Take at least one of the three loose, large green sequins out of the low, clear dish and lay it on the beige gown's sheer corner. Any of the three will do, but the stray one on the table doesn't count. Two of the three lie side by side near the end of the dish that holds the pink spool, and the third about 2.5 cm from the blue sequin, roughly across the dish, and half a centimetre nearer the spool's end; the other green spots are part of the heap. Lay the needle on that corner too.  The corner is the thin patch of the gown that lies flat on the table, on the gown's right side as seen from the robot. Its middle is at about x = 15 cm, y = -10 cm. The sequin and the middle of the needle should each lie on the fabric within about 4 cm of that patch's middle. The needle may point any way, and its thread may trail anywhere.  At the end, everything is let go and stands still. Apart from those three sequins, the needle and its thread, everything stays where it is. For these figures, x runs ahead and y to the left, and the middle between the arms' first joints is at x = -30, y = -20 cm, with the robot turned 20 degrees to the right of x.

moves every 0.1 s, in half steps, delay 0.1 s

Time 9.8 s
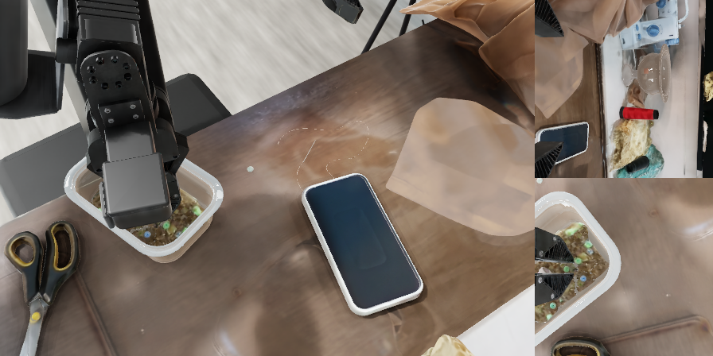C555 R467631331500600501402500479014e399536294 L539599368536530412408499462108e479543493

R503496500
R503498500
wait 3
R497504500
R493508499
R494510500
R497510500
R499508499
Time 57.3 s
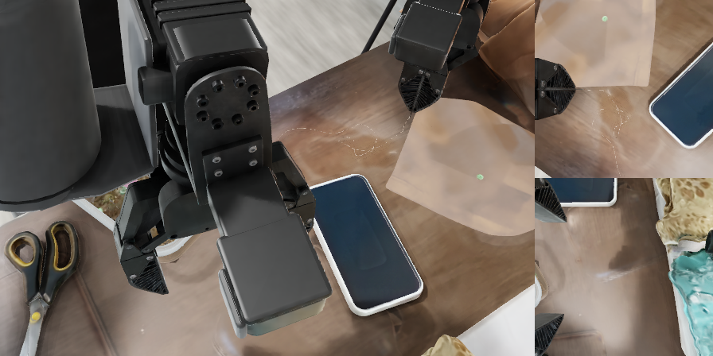C555 R487608301500600500406500467098e405530293 L545625362499600501410499545001e577535417

R496496496e500476497 L573520450
R499496499 L550532464
L532536475
L516530488
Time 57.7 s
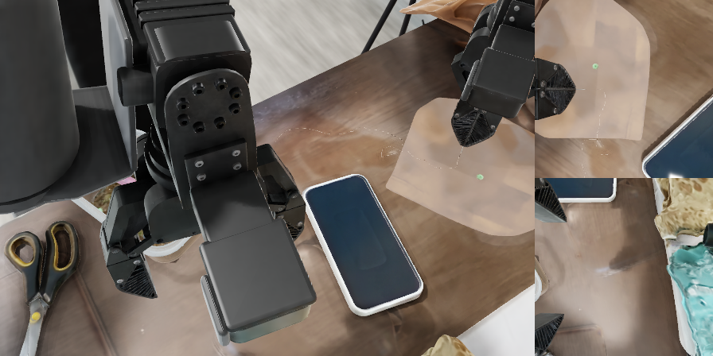C555 R486608300500600500406500467098e404528292 L558630353500600500410500544001e577533414

L507520493e501482487
L501510496e502480491
Re504488498 L507500498
Re504488498 L501498496
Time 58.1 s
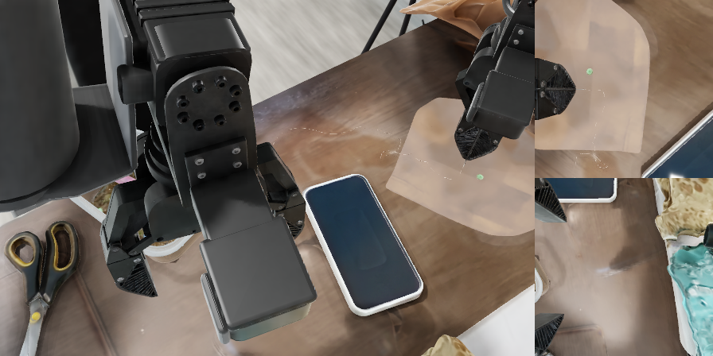C555 R486608301500600500406500467098e404527292 L559634352499600500410499544001e577532412

hold
hold
hold
hold
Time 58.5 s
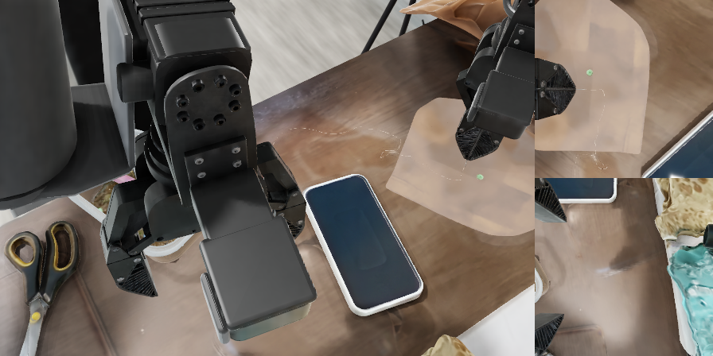C555 R486607301500600500406500467098e404526292 L559633352500600500410500544001e577532412

hold
hold
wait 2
L500502500500500500540
L500502500500500500540
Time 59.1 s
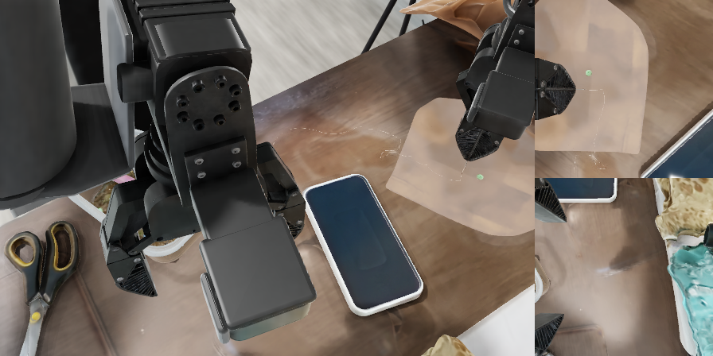C555 R486607301500600500406500467098e404526292 L559633352500600500410500544004e577531412

L501488501500500500534
L501474501500500500516
L506448508500500500506e508456512
L511430515e510444522
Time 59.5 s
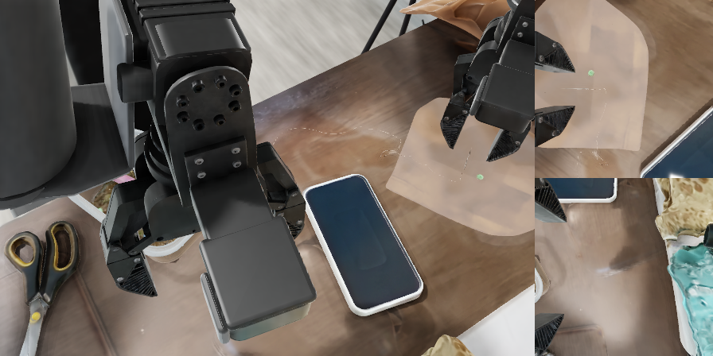C555 R486607301500600500406500467098e404526292 L559630352499600501410499544041e578529413

L519426517
L514432523
L510450516
L506464505
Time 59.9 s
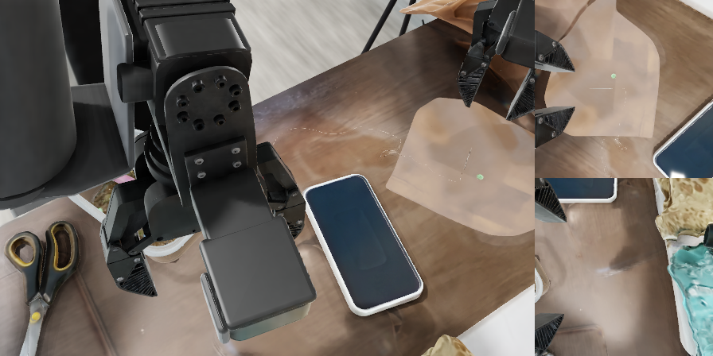C555 R486607301500600500406500467098e404526292 L561617356499600501410499544042e579521417

L500484503e500474506
L500494503e500478503
L504498501
hold
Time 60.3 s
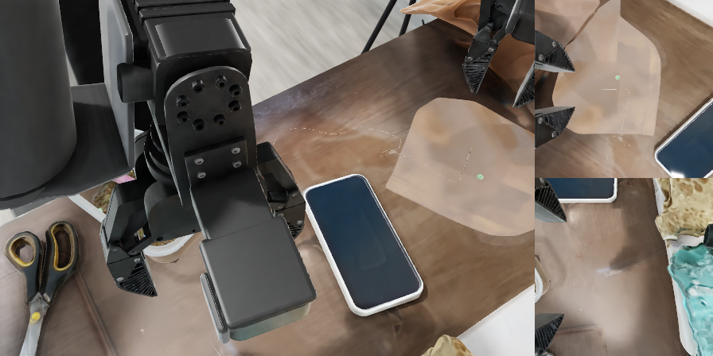C555 R486607301500600500406500467098e404526292 L562613357500600500410499544042e579517418

hold
hold
hold
hold
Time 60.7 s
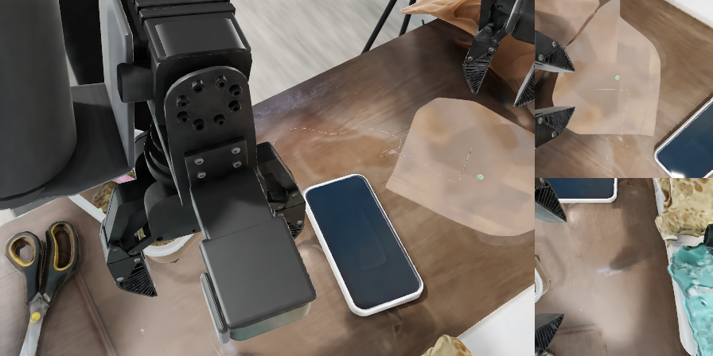C555 R486607301500600500406500467098e404526292 L562613356500600500410499544042e579517418

hold
hold
hold
hold
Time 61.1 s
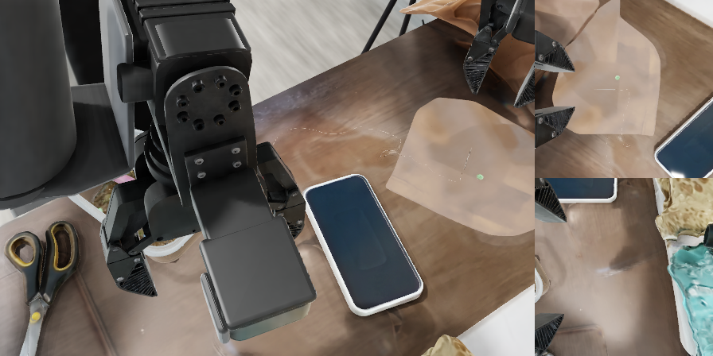C555 R486607301500600500406500467098e404526292 L562613356500600500410499544042e579517418

hold
hold
hold
hold
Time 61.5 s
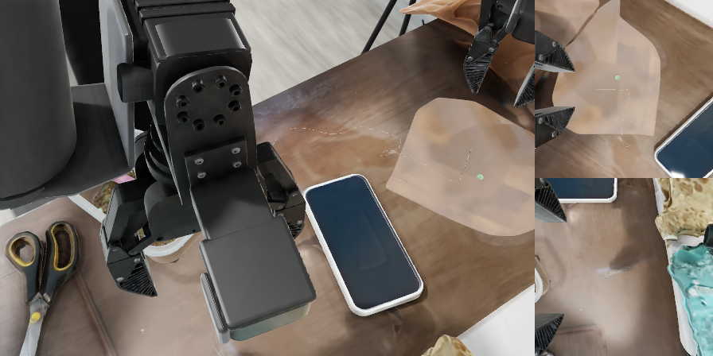C555 R486607301500600500406500467098e404526292 L562613356500600500410499544042e579517418

done
